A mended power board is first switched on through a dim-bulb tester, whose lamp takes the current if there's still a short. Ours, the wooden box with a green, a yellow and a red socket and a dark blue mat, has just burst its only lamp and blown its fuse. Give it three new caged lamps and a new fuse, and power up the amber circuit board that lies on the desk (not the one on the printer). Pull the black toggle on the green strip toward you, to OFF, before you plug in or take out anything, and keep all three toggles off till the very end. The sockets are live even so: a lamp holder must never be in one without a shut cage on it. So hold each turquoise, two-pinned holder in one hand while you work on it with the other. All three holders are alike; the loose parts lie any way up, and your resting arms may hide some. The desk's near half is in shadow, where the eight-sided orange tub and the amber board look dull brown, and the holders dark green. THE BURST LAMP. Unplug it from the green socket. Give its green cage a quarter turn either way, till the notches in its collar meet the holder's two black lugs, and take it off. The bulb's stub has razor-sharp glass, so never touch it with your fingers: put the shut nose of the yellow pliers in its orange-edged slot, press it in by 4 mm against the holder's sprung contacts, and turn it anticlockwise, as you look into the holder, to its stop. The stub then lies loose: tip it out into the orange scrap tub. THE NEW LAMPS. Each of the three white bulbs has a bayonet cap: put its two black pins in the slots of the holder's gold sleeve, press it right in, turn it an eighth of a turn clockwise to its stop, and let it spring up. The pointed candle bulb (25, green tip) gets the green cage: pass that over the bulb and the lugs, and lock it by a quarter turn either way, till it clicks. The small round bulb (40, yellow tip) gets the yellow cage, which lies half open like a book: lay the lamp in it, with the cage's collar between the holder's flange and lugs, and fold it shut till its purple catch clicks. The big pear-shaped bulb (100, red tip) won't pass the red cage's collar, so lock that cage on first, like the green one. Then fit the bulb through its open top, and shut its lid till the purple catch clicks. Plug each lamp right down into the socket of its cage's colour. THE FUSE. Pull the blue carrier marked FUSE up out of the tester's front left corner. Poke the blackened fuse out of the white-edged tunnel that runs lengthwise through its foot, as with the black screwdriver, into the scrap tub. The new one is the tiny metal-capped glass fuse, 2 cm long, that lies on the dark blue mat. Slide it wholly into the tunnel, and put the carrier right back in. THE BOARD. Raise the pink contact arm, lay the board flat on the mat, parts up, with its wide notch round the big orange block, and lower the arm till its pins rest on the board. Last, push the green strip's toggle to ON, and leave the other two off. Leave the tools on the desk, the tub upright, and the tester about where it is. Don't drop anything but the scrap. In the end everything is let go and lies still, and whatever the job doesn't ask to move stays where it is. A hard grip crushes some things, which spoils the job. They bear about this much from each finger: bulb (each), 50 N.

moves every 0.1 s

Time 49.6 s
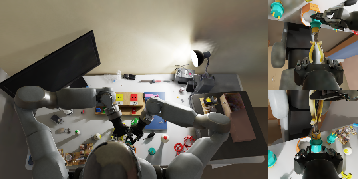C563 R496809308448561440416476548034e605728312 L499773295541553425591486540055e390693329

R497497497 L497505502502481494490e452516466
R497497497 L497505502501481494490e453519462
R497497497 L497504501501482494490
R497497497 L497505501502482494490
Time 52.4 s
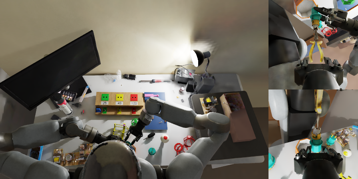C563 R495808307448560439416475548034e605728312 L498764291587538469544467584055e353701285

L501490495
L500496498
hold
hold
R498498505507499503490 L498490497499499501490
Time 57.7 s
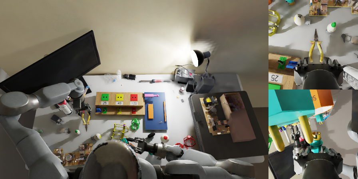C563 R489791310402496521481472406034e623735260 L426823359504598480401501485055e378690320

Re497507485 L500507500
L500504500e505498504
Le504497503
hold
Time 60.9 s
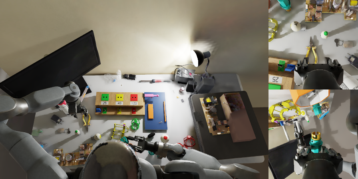C563 R489781310402496521481472406034e625731254 L422814352502599486401500486056e370682311

R500496500 L499488477503503500500
L494484473505503501500
L494482468505502500500
L499488476503502500500e482503471
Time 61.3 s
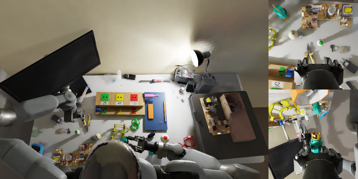C563 R489780310402495520482472406034e625731254 L419808343501600493401500489056e362680300

Re498504491 L498490482503502500500
Re497505490 L499490485503502500500
L498490484503501500500
L499492486
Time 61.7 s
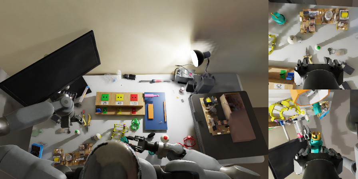C563 R489781310402496521481472406034e625732252 L418805338501600497400501490056e357681291

L499494488501501500500
L499495492
Re497505490 L498496493502501500500
Re497506489 L498497493
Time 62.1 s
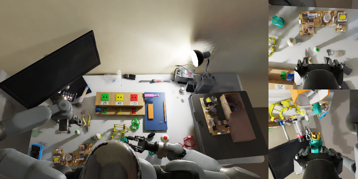C563 R489781310402496521481472406034e624732250 L417803335501600499400501491056e355682286

L499497492
L499496494
L499497495501501501500
L500499496
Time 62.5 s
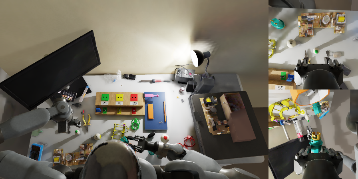C563 R489781310402496521481472406034e624733249 L416802333500600500400500492056e353683283

Re498503493 L500499497
Re498503494
hold
hold
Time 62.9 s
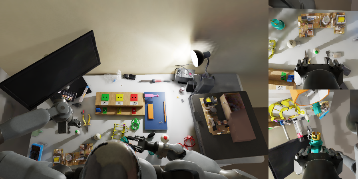C563 R489781310402496521481472406034e624734248 L416802333500600500400500492056e353683282

hold
hold
hold
hold
L500513496
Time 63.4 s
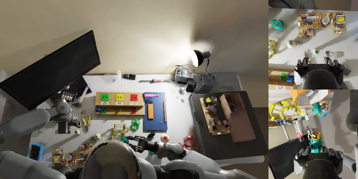C563 R489781310402496521481472406034e623734248 L416802333500600500400500492056e353684283

L499525493500499500500
L500529490
L499525496
L499515499
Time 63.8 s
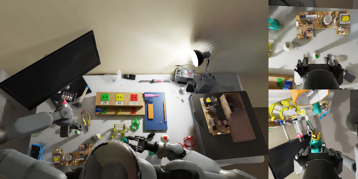C563 R489781310402496521481472406034e623734248 L416812330500600500400500492056e354686286

L499513499e501506504
L500513501e501507505
L501513501
L501507502
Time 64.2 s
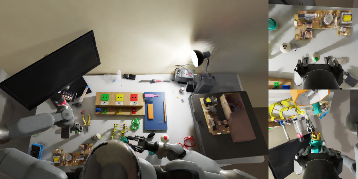C563 R489781310402496521481472406034e623734248 L416816329500600500400500491056e355687288

L500506502
L500507502
L500508502
L501507501
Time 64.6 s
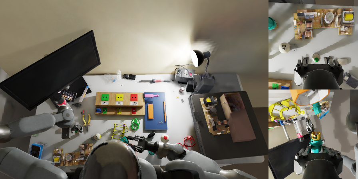C563 R489781310402496521481472406034e623734248 L416819330500600500400500491056e356688290

L500507501
L500507501
L500505501
L500503501500500500460
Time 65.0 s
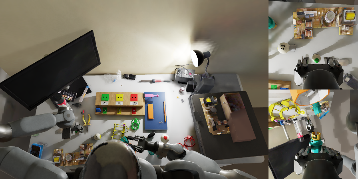C563 R489781310402496521481472406034e623734248 L416821330500600500400500491051e356689291

L500501501500500500460
L500501501500500500460
L500501500500500500470
L500501500500500500470
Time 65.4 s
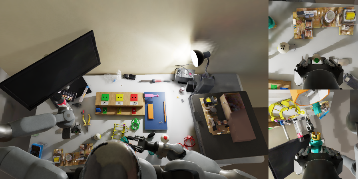C563 R489781310402496521481472406034e623734248 L416821330500600500400500491031e356688290

L500501500500500500470
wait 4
R497493513495502504490 L500490500
R493486526490504507490 L500479500
R493486527491504506490 L501477501
R493486528491504506490 L504475503502500499490
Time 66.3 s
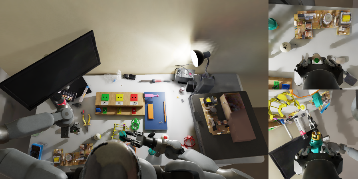C563 R487776318404491526480458411034e621738249 L415814330500600500400500491031e354687287

R492485531489505508490e489519499 L504470504502501499490
R493486527492504507490e489518499 L505473505502501498490
R494490528491504507490 L509476513507503497490e493506479
R493492533488505507490 L513475520512505496490e492509476
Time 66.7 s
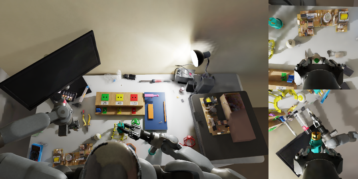C563 R484771330407485534480443420034e617745249 L417804334502600507400503494031e352687279

R493493527491504506490 L513480517510504496490
R493496527491504506490 L515481517510504496490
R492499534488505507490 L516478523513506496490
R494498527491504506490 L514482518510505496490
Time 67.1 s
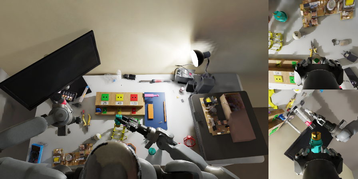C563 R481769341411482542482430431034e611753251 L423797342509597522400509502031e350689272

R494498527491505506490 L513482517510504496490
R493501533488505508490 L514478523513505496490
R493499527491504506490 L513482518510504496490
R494500528491504506490 L513482517510504496490
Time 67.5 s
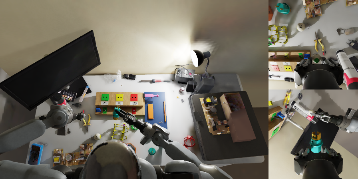C563 R479769352416480550485419443034e605759254 L428790349516593535401513510031e349691268

R492500533488505508490 L515478523513505496490
R493500527491504506490 L513482518510504496490
R493499527491504506490 L512482517510504496490e499507490
R493500533488505507490 L514478523513505496490
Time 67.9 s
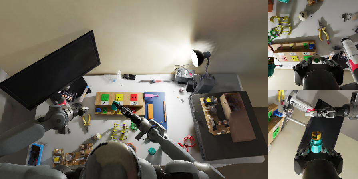C563 R476770364421480558491410457034e598765256 L433783358523585548403516519031e349693264

R493498526491504506490 L512483517510504496490
R494499527491504506490e478514504 L512483516510504496490
R492501533487505507490e473517506 L513479521513505496490
R494498527491504506490 L511484516510504497490
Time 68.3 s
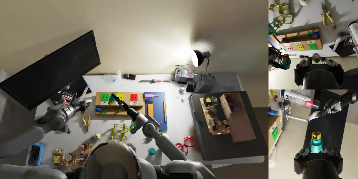C563 R473769375427482565498404472034e589772259 L438775366531574559406517528031e348694263

R493497526491504507490 L511485516509504496490
R493502533488505508490 L513481522512505495490
R492498526491504506490 L508485517509503497490
R494499527491504506490 L509486516509504497490
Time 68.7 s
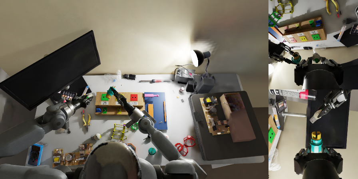C563 R471770386432485572506401486034e580776263 L443768373539563567409518537031e348694263

R493500533488505508490 L514480522512506496490
R494498528491504506490 L509486518509504497490
R494498526491504505490 L509489518508503498490
R495501528490505506490 L511490519509503497490
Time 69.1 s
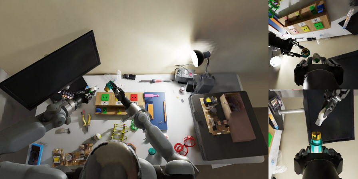C563 R468770397438490578515401500034e572778267 L448761381547551572412517545031e349693267

R493497527491504507490 L511490519508503498490
R496499516495502503490e494499514 L505497510504502499490
R498500514496502502490e500498514 L505500508e501504509
R497501513495502502490 L504503509e502504511
